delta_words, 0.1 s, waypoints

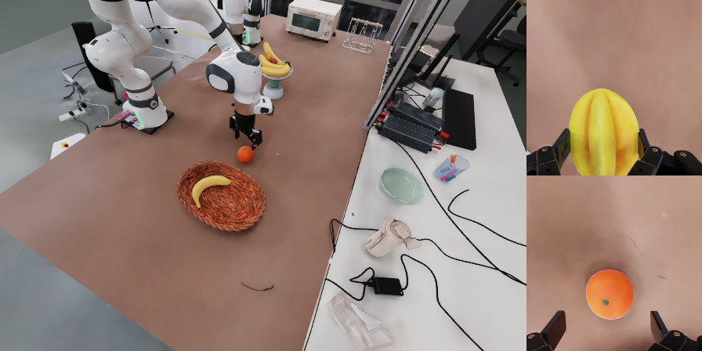R -35 666 640, 0 100 0, 78 0 -63, 89. L -116 657 1249, 0 100 0, -58 0 82, 71. Camera 768, 5 81 58, 100 -6 0

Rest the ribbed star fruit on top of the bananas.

R down 1 near 1 tipaway 0 L right 14 up 19 near 19 ccw 5 close 20
